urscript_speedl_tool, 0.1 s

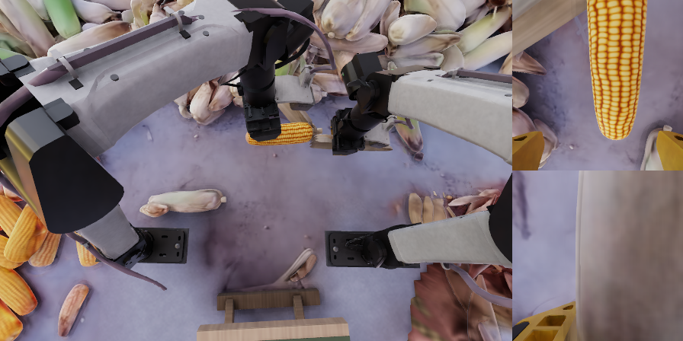R 203 556 205, -5 100 -1, -2 -1 -100, 24. L 11 449 228, 9 100 -1, 14 -2 -99, 73. Camera 660, -1 97 23, 100 1 0

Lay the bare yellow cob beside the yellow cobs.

speedl(in_tool([0.000, 0.000, 0.000, 0.00, 0.00, 0.00]), a=5) # right
rq_move(255) # right
speedl(in_tool([0.007, 0.030, 0.004, 0.01, -0.05, 0.03]), a=5) # left
rq_move(55) # left
